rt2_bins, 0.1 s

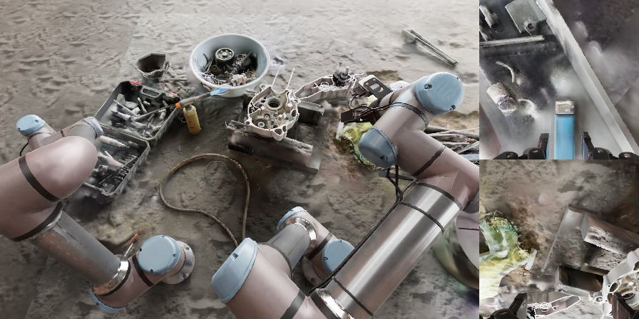R 373 -325 419, 49 2 -87, -3 100 1, 88. L 376 750 51, 0 0 -100, -64 77 0, 36. Camera -112 14 1028, 49 3 -87, 3 -100 -1

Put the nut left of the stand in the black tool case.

0 128 128 128 128 128 128 0 128 128 131 128 128 128 150
